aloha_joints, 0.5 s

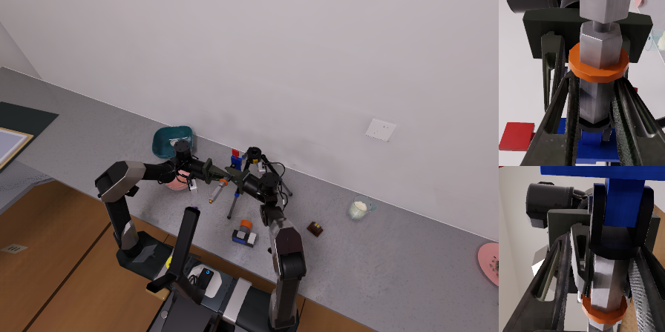R joints 34 101 -63 -39 44 86, 315 15 344, 19 98 -1, 0 -1 -100, 34. L joints -29 97 -58 -40 -57 93, 297 19 337, 4 -100 0, -3 0 -100, 20. Camera -161 -277 1152, 54 24 -81, 41 -91 0
[-0.499, 1.700, -1.016, -0.695, -0.993, 1.618, 0.23, 0.591, 1.755, -1.104, -0.687, 0.769, 1.502, 0.39]

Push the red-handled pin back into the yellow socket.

[-0.441, 1.708, -0.890, -0.820, -1.011, 1.524, 0.00, 0.479, 1.655, -0.905, -0.804, 0.794, 1.513, 0.39]
